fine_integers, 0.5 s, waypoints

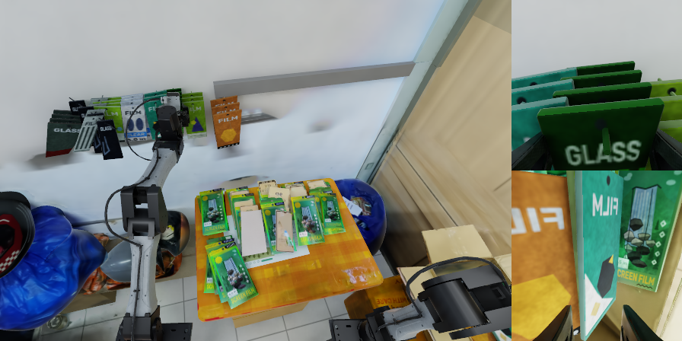R 46 -670 41, 5 -68 -73, 9 -73 68, 34. L 723 326 275, 98 21 -3, 20 -97 -9, 66. Camera -84 39 869, 63 -3 -77, -2 -100 2
4573,-67038,4114,23907,1318,132,3390,72296,32629,27536,-21135,-1188,-20285,6605

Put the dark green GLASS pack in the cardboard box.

4350,-64288,10010,23757,1313,127,4572,67039,31448,28646,-21153,-954,-20631,6043
